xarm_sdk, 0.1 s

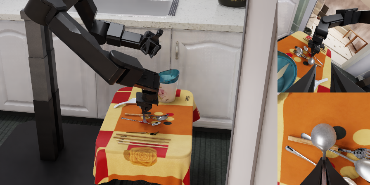R 496 -45 43, -21 21 -96, 96 21 -17, 5. L 486 186 238, 9 -98 -16, -83 -17 53, 29. Base. Camera 761 -1799 1052, -14 88 -46, 99 16 0
right.set_servo_cartesian([495.5, -45.2, 42.7, -170.1, -14.2, 99.7])
right.set_gripper_position(46)
left.set_servo_cartesian([486.0, 186.3, 238.1, 107.2, -56.3, -8.9])
left.set_gripper_position(246)
base.move(0.0, 0.0, 0.0)

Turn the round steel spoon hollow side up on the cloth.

right.set_servo_cartesian([502.8, -53.0, 54.1, -162.7, -11.8, 87.9])
right.set_gripper_position(0)
left.set_servo_cartesian([470.0, 170.8, 226.2, 100.6, -53.9, -6.2])
left.set_gripper_position(250)
